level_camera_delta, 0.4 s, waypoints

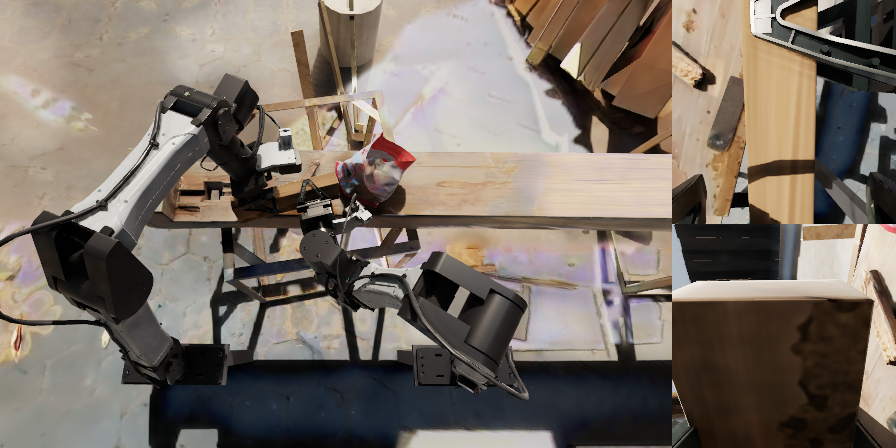R -46 690 302, -24 18 95, 6 98 -17, 57. L -124 657 291, 36 93 -12, 24 -21 -95, 79. Camera 812, 1 95 32, 100 -1 0

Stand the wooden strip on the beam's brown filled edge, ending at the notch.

R500500500500500500460 L508508498503499500499
